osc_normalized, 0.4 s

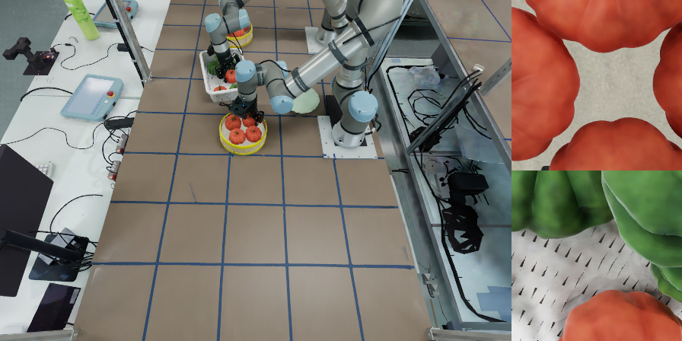R 566 2 25, -23 2 -97, -71 -69 15, 89. L 461 323 52, -6 -5 -100, 83 -55 -3, 71. Camera 460 1128 1017, -2 -49 -87, -100 -1 3

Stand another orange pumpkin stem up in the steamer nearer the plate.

[-0.002, 0.000, -0.003, 0.006, 0.010, -0.001, -0.10, -0.001, 0.005, -0.001, 0.000, 0.000, 0.000, -1.00]
